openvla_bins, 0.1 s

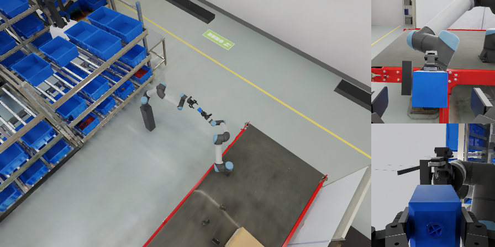R 241 -188 3683, -70 -71 -10, -34 20 92, 44. L 161 -266 3671, 77 62 -15, -62 68 -39, 85. Camera 3416, 1 -48 -88

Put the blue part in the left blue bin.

128 128 128 128 128 128 11 135 134 128 125 131 126 255
